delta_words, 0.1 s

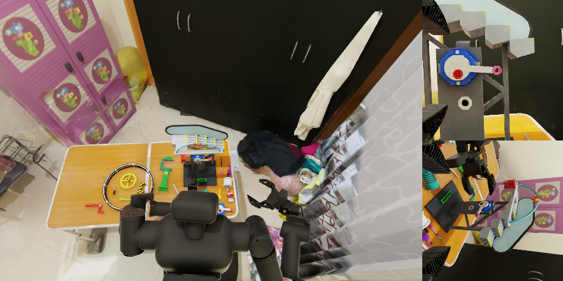R 240 1194 439, -74 27 62, 65 0 76, 105. L -69 1307 609, 10 4 99, -6 100 -3, 100. Camera 1521, 2 85 52, 100 -2 0

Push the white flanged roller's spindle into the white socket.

R right 0 L left 27 down 8 near 21 tipnear 5 cw 2 tipright 8 open 5
